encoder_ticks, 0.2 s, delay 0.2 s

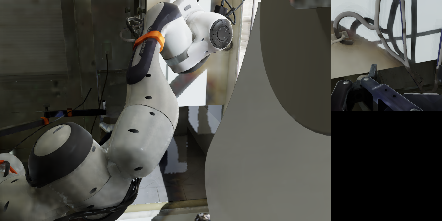R joints -46 80 120 -96 -12 137 -129, 567 333 685, -7 99 8, -25 6 -97, 88. Camera 291 -663 693, 23 92 -30, 97 -25 0
1527,2958,3415,955,1914,3608,584,88

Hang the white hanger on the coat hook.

done
